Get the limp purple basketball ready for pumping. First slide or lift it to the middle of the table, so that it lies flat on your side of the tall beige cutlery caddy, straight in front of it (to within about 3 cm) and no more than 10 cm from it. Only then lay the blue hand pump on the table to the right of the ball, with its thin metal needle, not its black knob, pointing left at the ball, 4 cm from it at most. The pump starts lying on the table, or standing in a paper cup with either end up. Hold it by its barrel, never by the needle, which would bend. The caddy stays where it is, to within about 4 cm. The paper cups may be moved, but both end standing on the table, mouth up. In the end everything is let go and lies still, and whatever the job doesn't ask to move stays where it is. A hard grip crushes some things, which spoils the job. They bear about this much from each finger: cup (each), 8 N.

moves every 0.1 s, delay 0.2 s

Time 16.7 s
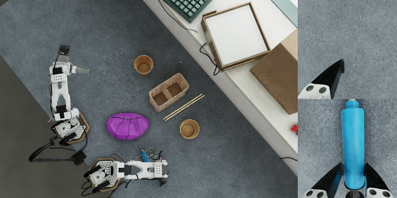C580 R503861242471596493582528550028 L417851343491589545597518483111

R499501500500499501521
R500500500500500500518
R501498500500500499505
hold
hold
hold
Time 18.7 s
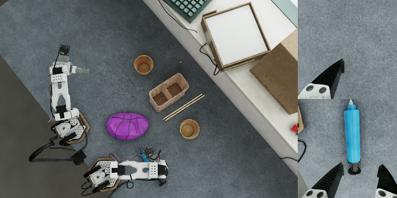C580 R504847242480598494584520550048 L417851343491589545597518483111

hold
hold
hold
hold
hold
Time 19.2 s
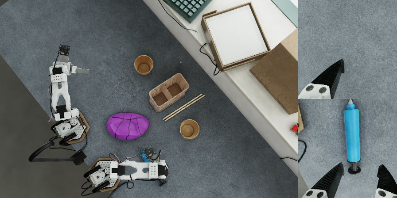C580 R504847242480598494584520550048 L417851343491589545597518483111

hold
hold
hold
hold
hold
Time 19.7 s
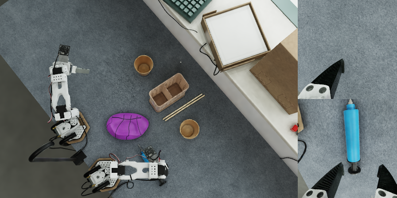C580 R504847242480598494584520550048 L417851343491589545597518483111

hold
hold
hold
hold
hold
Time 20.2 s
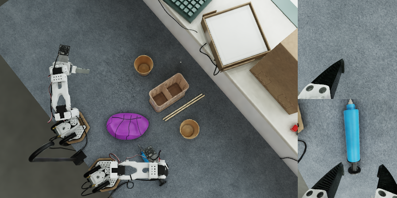C580 R504847242480598494584520550048 L417851343491589545597518483111

done
